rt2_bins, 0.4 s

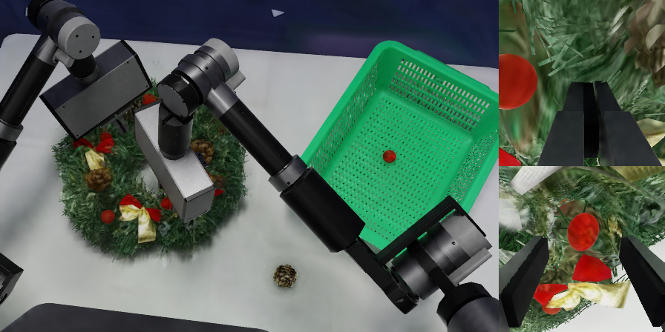R 372 119 98, -7 14 -99, -79 -61 -3, 39. L 489 221 58, -11 -17 -98, 71 -70 5, 0. Camera 76 -42 974, 38 4 -92, 11 -99 0

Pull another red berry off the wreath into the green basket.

0 126 131 109 128 128 128 137 128 128 128 128 128 128 255
